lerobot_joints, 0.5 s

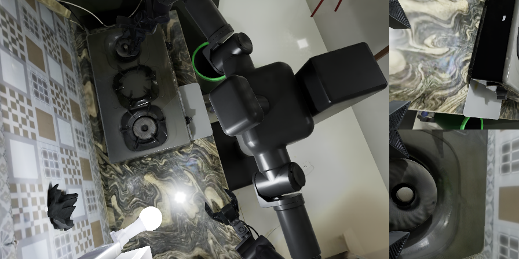R joints 48 -114 28 -86 -120 -28 18, 393 -636 169, 64 -1 -77, 0 -100 1, 103. L joints 44 92 -25 -111 28 -27 -7, 177 230 115, 24 -73 -64, -95 -31 0, 103. Camera 256 168 1394, -7 -21 -97, -96 30 0
{"right_j1.pos": 47.8, "right_j2.pos": -114.4, "right_j3.pos": 27.9, "right_j4.pos": -85.6, "right_j5.pos": -119.5, "right_j6.pos": -27.5, "right_j7.pos": 17.6, "right_grip.pos": 100, "left_j1.pos": 43.8, "left_j2.pos": 92.3, "left_j3.pos": -25.5, "left_j4.pos": -110.6, "left_j5.pos": 27.8, "left_j6.pos": -26.7, "left_j7.pos": -7.4, "left_grip.pos": 100}

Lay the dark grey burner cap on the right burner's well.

{"right_j1.pos": 52.5, "right_j2.pos": -113.2, "right_j3.pos": 22.7, "right_j4.pos": -83.1, "right_j5.pos": -119.0, "right_j6.pos": -26.5, "right_j7.pos": 17.4, "right_grip.pos": 60, "left_j1.pos": 43.8, "left_j2.pos": 92.3, "left_j3.pos": -25.5, "left_j4.pos": -110.6, "left_j5.pos": 27.8, "left_j6.pos": -26.7, "left_j7.pos": -7.4, "left_grip.pos": 100}
